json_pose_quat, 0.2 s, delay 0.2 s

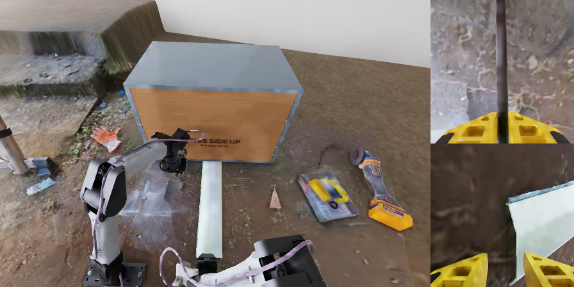R 35 -13 23, 61 1 -80, 80 -1 61, 29. L 383 136 82, 18 2 -98, -7 -100 -3, 8. Camera -100 -41 807, 67 1 -74, 1 -100 0
{"right": {"position": [0.035, -0.013, 0.023], "rotation": [0.220, 0.672, 0.668, 0.232], "gripper": 0.029}, "left": {"position": [0.383, 0.136, 0.082], "rotation": [0.012, -0.995, 0.034, -0.089], "gripper": 0.008}}

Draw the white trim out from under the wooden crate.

{"right": {"position": [0.040, -0.017, 0.019], "rotation": [0.229, 0.669, 0.669, 0.228], "gripper": 0.028}, "left": {"position": [0.386, 0.135, 0.083], "rotation": [0.009, -0.995, 0.029, -0.097], "gripper": 0.000}}
